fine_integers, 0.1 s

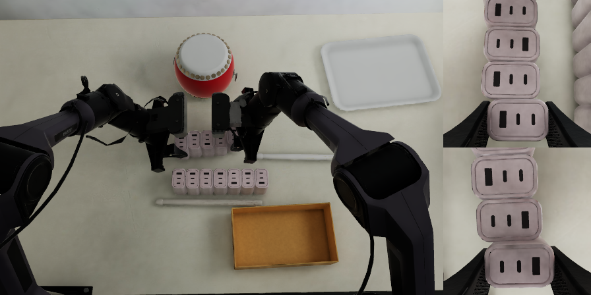R 376 -20 45, -1 34 -94, 100 6 1, 43. L 354 101 46, 4 -55 -84, -100 -9 0, 43. Camera 17 -13 858, 38 3 -93, 5 -100 -1
37594,-1952,4550,-19735,-20942,-3537,4314,35366,10089,4597,19809,-18140,5864,4305

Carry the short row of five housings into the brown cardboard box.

36520,577,5748,-19163,-20865,-3872,3278,35203,8331,5687,19429,-17861,5989,3302
